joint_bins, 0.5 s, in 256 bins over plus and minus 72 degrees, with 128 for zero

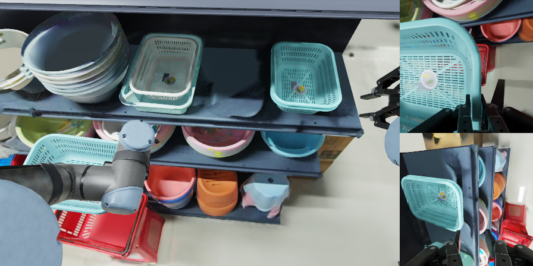R joints -91 -77 -125 -41 108 94, 470 -363 250, 44 31 -85, -90 8 -43, 42. L joints -90 -99 -143 -27 113 2, 353 275 -12, 1 38 -92, -4 -92 -38, 17. Camera 74 -18 744, 52 7 -85, 8 -100 -4

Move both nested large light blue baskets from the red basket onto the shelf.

128 128 128 128 128 128 122 106 139 154 87 130 118 0
